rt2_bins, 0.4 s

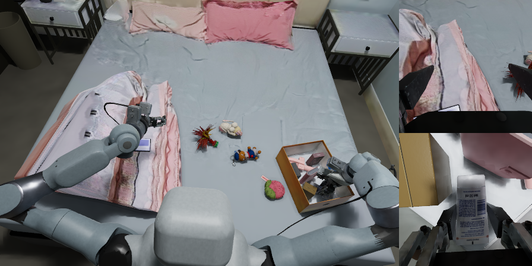R 380 -557 30, 7 12 -99, 87 -48 0, 45. L 551 226 286, 82 -8 -57, -11 -99 -1, 101. Camera -95 -9 1115, 56 3 -83, 8 -100 2

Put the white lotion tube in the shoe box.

0 128 128 119 128 128 128 255 128 128 128 128 128 128 0
